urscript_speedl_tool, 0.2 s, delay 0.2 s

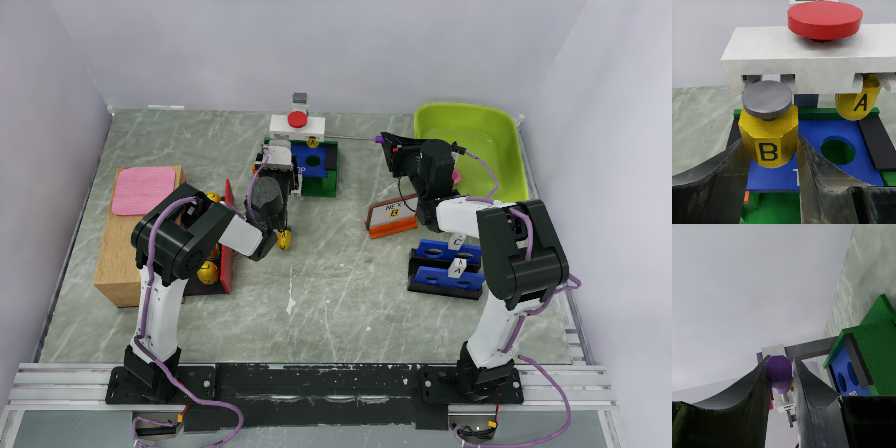R 145 766 679, -20 21 96, -1 98 -22, 16. L -94 811 664, 5 -9 99, 100 2 -5, 35. Camera 946, 3 86 51, 100 -4 0

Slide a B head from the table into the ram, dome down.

speedl(in_tool([0.000, 0.000, 0.000, 0.00, 0.00, 0.00]), a=5) # right
rq_move(229) # right
speedl(in_tool([-0.001, 0.001, 0.013, 0.00, 0.00, 0.00]), a=5) # left
rq_move(255) # left
